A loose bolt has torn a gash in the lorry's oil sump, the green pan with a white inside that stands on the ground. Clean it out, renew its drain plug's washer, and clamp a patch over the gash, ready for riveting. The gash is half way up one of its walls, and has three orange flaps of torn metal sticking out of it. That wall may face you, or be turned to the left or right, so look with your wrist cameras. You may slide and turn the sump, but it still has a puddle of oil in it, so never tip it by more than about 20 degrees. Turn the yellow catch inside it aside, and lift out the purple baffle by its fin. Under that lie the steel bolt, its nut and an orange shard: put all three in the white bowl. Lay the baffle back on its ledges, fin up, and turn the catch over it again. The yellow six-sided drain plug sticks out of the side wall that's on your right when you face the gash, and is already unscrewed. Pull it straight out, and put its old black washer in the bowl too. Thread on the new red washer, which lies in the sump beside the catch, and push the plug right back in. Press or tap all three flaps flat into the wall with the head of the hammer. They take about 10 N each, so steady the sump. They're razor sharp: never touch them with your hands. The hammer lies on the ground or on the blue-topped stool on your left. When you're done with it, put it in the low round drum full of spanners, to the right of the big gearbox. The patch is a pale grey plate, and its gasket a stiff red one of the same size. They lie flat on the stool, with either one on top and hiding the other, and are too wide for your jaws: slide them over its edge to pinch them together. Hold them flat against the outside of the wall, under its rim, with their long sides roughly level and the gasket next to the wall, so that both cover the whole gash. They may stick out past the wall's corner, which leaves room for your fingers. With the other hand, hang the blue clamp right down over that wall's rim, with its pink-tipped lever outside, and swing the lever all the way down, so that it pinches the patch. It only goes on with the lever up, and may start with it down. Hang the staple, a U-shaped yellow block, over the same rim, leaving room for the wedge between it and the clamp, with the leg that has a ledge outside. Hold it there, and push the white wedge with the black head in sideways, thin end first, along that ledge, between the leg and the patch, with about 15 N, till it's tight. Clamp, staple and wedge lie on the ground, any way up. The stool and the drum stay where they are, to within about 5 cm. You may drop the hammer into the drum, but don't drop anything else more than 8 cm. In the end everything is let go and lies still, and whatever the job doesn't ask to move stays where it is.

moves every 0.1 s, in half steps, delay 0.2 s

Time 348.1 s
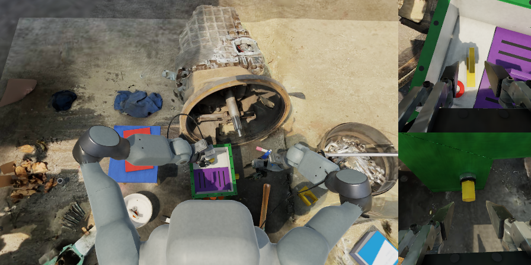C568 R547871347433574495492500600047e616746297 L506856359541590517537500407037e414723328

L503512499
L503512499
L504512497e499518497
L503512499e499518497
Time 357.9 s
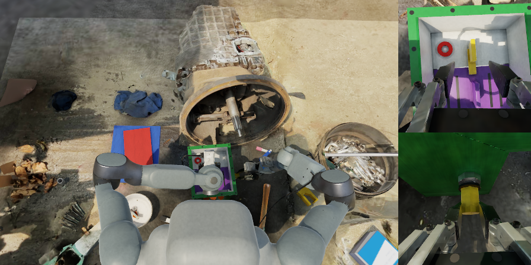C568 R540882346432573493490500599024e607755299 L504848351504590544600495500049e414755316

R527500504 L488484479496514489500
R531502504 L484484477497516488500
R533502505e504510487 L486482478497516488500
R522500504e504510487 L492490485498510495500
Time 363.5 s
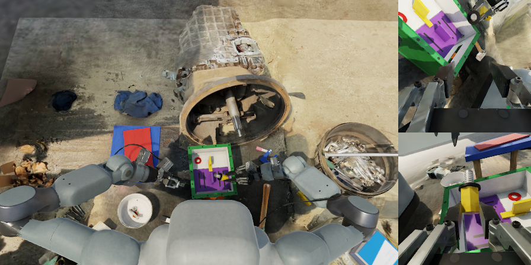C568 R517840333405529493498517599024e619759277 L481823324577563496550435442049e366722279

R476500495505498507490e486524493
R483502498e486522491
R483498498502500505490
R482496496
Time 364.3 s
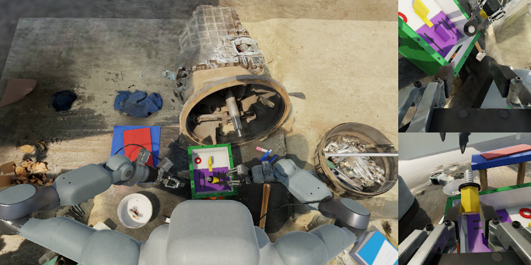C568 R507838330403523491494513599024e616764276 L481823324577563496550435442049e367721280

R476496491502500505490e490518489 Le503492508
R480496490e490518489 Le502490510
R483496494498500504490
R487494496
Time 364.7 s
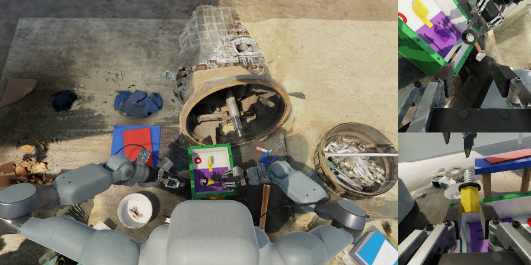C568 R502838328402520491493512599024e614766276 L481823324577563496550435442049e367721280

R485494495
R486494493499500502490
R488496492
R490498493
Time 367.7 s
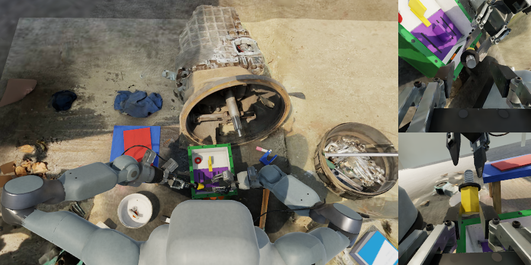C568 R493835323402517490492515599024e612769273 L486826323576564496551436443049e369721286

L511506496
L508508497
L507508499
L505508498499500502500
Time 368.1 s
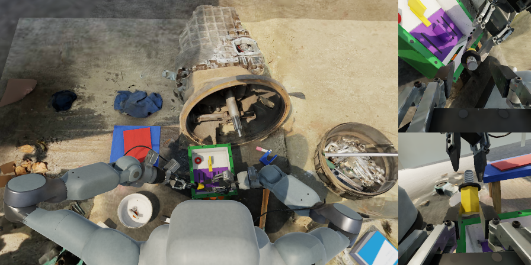C568 R493835323402517490493516599024e612769273 L487828323576565496551437442049e370722288

L505508498
L507508499
L507508499499498502500
L504508500
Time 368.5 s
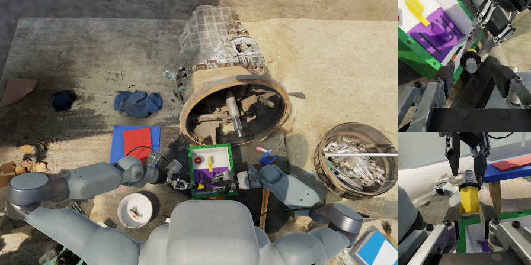C568 R493835323402517490493516599024e612769273 L489829323575566496552437443049e371723289

L508506497
L508508497499500502500
L505506498
L503504499
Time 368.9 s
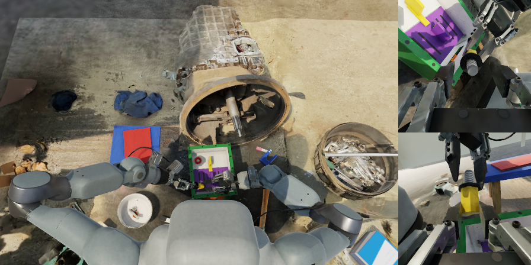C568 R493835323402517490493516599024e612769273 L490830323575567496553437443049e372723290

hold
hold
hold
hold
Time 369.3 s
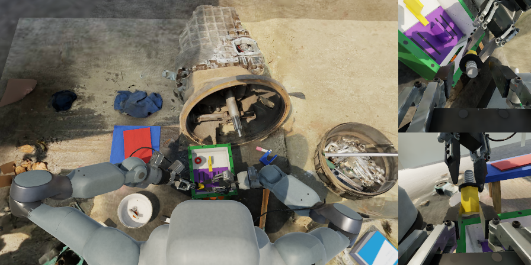C568 R493835323402517490493516599024e612769273 L490831323574567496553437443049e372724291

L498502499500500500469
L498500499500500500469
L498500499502500501478
L500500500502500501487
L500500500500500500487
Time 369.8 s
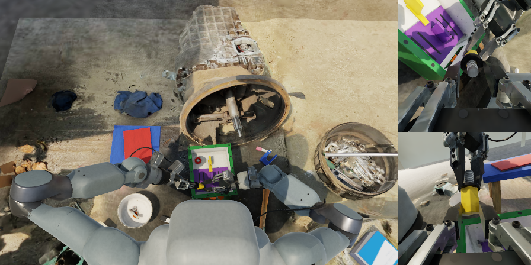C568 R493835323402517490493516599024e612769273 L490831323574567496553438443032e372724291

L500500500500500500487
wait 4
L485486499
L471472501
L462466504
L465466503
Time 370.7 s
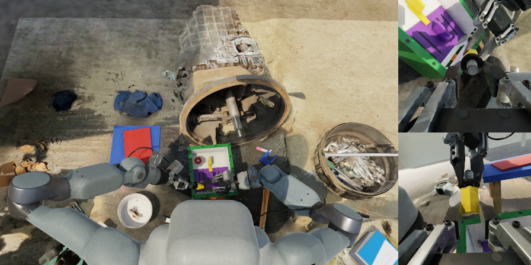C568 R493835323402517490492516598024e612769273 L486828323574567496554438443032e370722287

L472488498501502503490
L479508492500502504490
L482518487499502506490
L478520490501502507490
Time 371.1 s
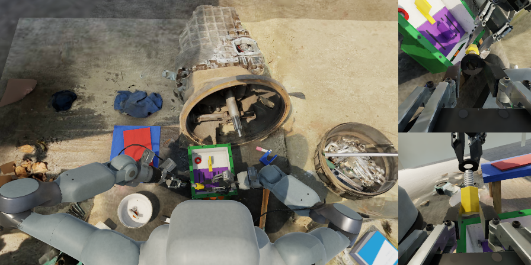C568 R493835323402517490492516598024e612769273 L481826322573568496554439442032e368719283

L479520488501502507490
L479520488499500506490
L489512490
L489514490500500504490
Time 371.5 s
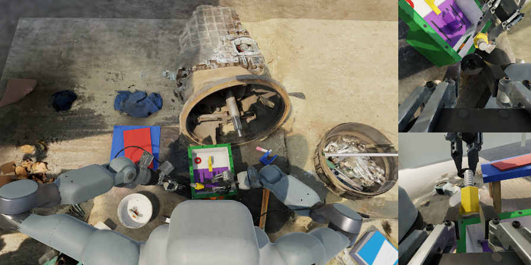C568 R493835323402517490492516598024e612769273 L477830320569572496557442442032e367719282

L486520489499502506490
L483522485498502508490
L482524487500502509490
L485522486501502507490
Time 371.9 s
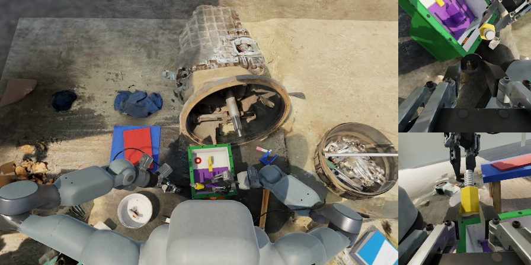C568 R493835323402517490492516598024e612769273 L474833319566575495559444441032e367719282

L485524486499500506490
L484524488499500506490
L484524488499502506490
L490514493
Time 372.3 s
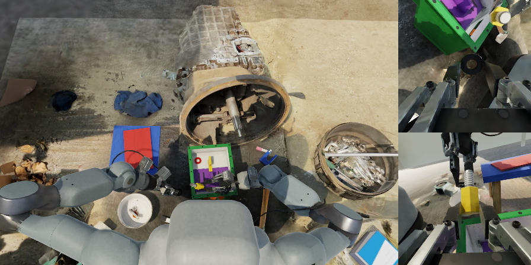C568 R493835323402517490492516598024e612769273 L471838316562578495561447441032e367719282

L488514492499500506490
L480518490500500509490
L480518486500502509490e502492505
L480520486500502509490e501492507
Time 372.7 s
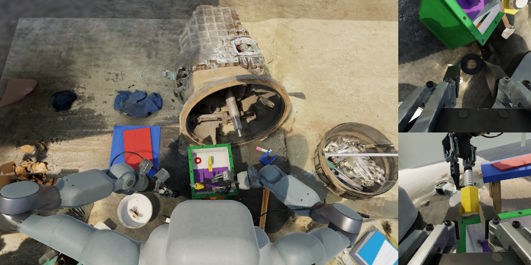C568 R493835323402517490493516598024e612769273 L468842315558581495563451440032e367719282

L483518490501502507490
L482518491501502507490
L480518490500500509490
L479520488500500509490
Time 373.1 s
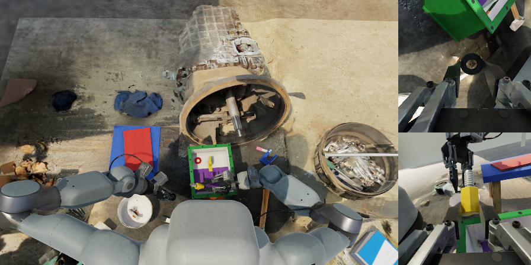C568 R493835323402517490493516598024e612769273 L464845313554584495565455439032e367719282

L480518486500502509490
L476516486502502510490
L477514489502500510490
L477516487500500509490e502492505
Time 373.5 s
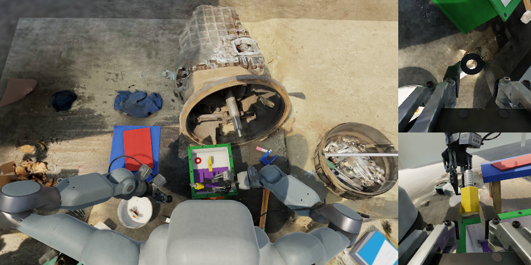C568 R493835323402517490493516598024e612769273 L459849311548588495568460438032e367719282

L477516487500502509490e503492508
L478514491502502510490
L478514491502502510490
L480512490500500509490
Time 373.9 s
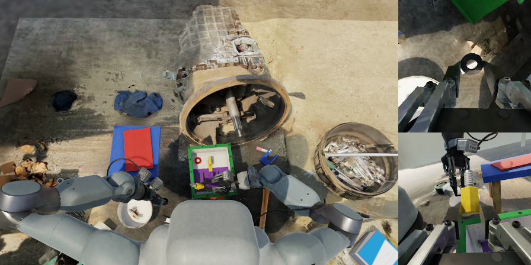C568 R493835323402517490493516598024e612769273 L454852309540591496571466438032e367718282

L476512491500500509490
L475512488500502509490
L474512490500502509490
L476510491500502509490
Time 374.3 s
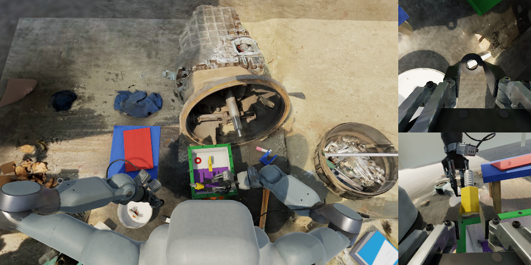C568 R493835323402517490493516598024e612769273 L449855308534594497572472437032e367718282

L473512491500502509490e503490508
L473512491501502507490e503488508
L472510493503502508490
L471510495502502510490
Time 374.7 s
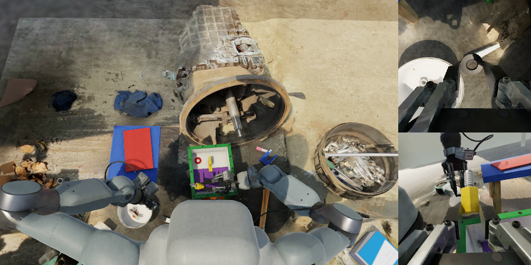C568 R493835323402517490493516598024e612769273 L444857306529596496573476436032e367717282

L474508494500502509490
L473506496501502507490
L470506497503502508490
L469506496503502508490e503488508
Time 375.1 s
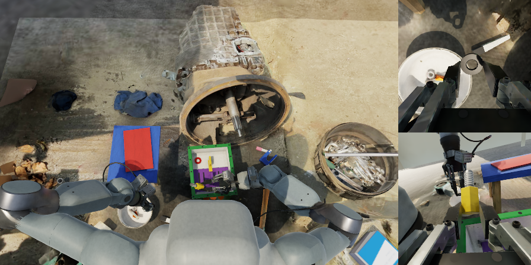C568 R493835323402517490493516598024e612769273 L438859305522598497573482434032e367716283

L474506494501502507490e505486513
L473506496500502509490
L473506496500502509490
L473506496501504507490
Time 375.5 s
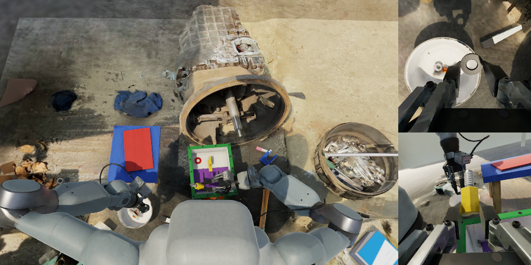C568 R493835323402517490493516598024e612769273 L432860304517599498573486433032e367715283

L470506497501504507490
L468508498501502507490
L469508500501502507490e505488513
L470508499501502507490e507488517
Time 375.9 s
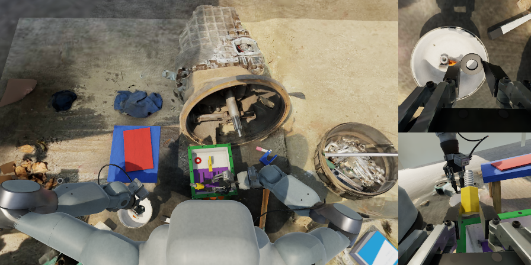C568 R493835323402517490493516598024e612769273 L427862303512599498572490431032e368714283

L469508500501502507490
L468508498501502507490
L469508500503504508490
L470508499501502507490e506492514
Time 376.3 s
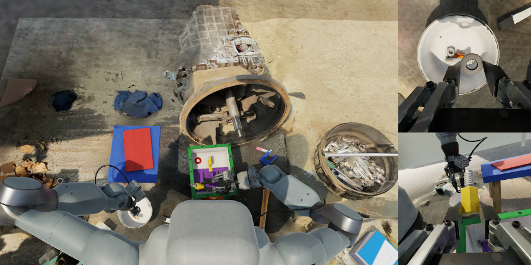C568 R493835323402517490493516598024e612769273 L421863302507600499572494430032e368713285

L477516498500502504490e512496526
L483524503500502504490
L485528499
L487528496501500503490
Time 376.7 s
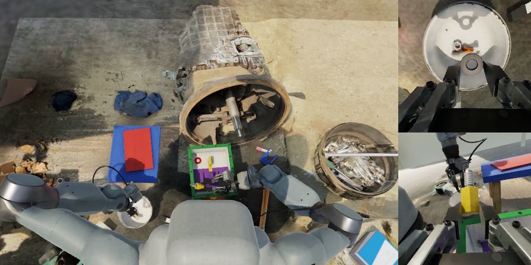C568 R493835323402517490493516598024e612769273 L417867302503600499571497429032e370713288

L486528498500502504490
L487528498
L488528501501500503490
L487526498
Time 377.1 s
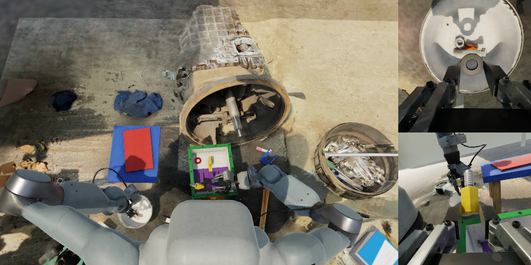C568 R493835323402517490493516598024e612769273 L414873301501600499570499428032e372717292

L494524499
L496522503
L500520500
L498520499
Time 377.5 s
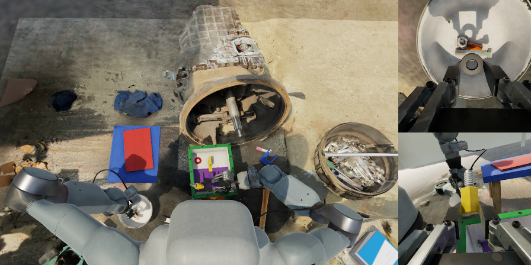C568 R493835323402517490493516598024e612769273 L413877301501600500570499429032e374720294

L499518502
L497516501
L500514500
L500514500
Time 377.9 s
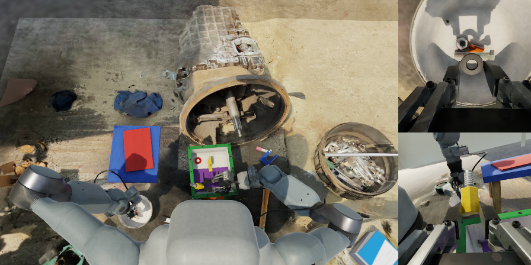C568 R493835323402517490493516598024e612769273 L413880301500600500570499429032e375722296

L499512502
L499510502
L500510500
L500510500
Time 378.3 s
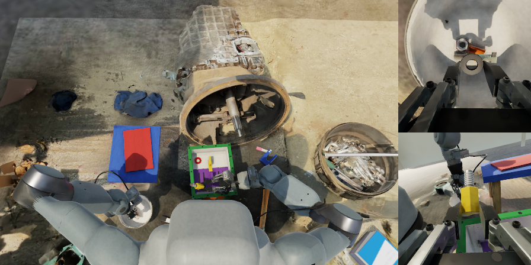C568 R493835323402517490493516598024e612769273 L413883301500600500570499429032e376724297

L499510502
L499510502
L501512503
L497514501
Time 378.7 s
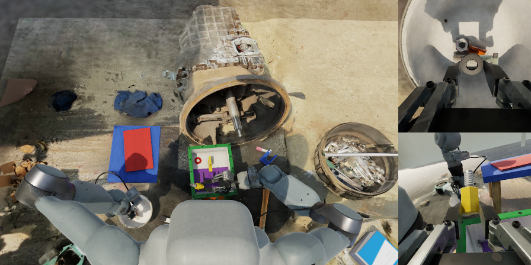C568 R493835323402517490493516598024e612769273 L413884301501600499570499429032e377725297

L500500500
L500500500
L500504500
hold
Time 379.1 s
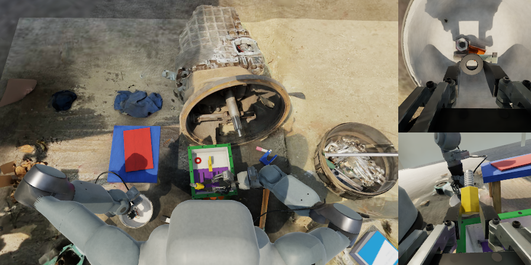C568 R493835323402517490493516598024e612769273 L414884301501600499570499429032e377725297

hold
hold
L499502502500500500514
L499502502500500500511
L500500500500500500508
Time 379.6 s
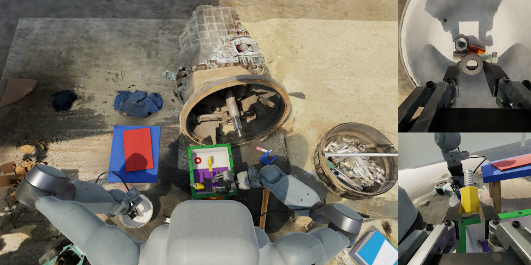C568 R493835323402517490493516598024e612769273 L413884301500600499570499429034e377725298

hold
hold
hold
hold
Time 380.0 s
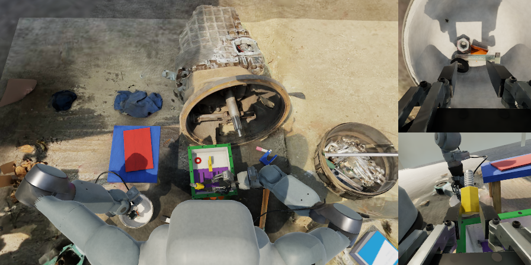C568 R493835323402517490493516598024e612769273 L413884301500600500570500429041e376725297

L501452498
L501404498
L517386519504490497500
L534388532506482496500e456446417
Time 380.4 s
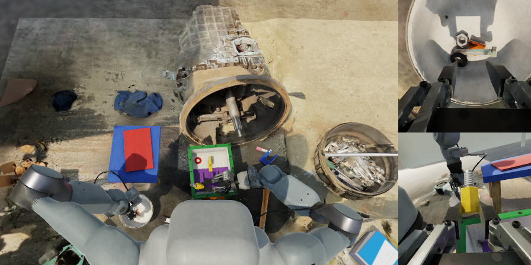C568 R493835323402517490493516598024e612769273 L412875300499600499570499429041e373720293

L548410548509474495500e470470441
L562432556512466494500
L560444560512466494500
L559448557512466494500
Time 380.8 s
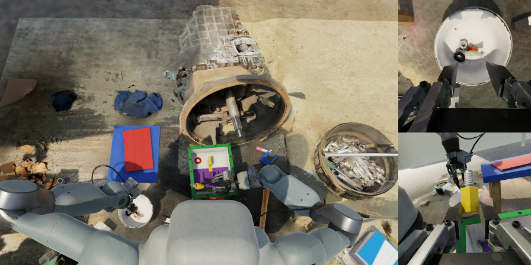C568 R493835323402517490493516598024e612769273 L420857308501600503583501444041e367711282

L556448560511464496500
L560448560511466496500
L562448561511466496500
L564446557511466496500
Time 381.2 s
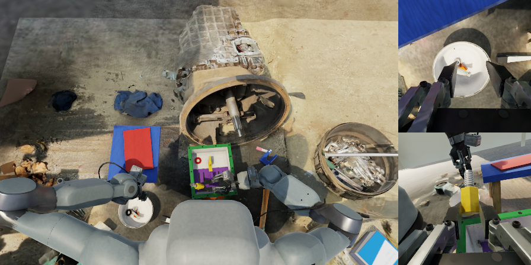C568 R493835323402517490493516598024e612769273 L433845320502599511596501473041e369711286

L568446557512466494500
L571446556510466494500
L552462540506478496500
L532476526504488497500e508510515
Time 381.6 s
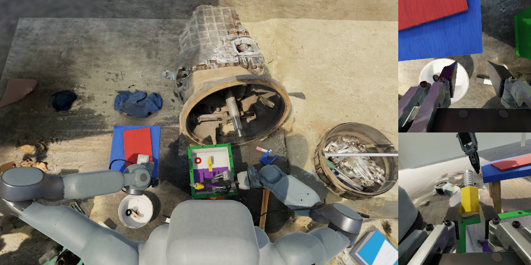C568 R493835323402517490493516598024e612769273 L446835330502598517600499498041e372711292

L521484517502490496500e504512506
L521484517504490497500
L521484517503490499500
L524484516503492499500
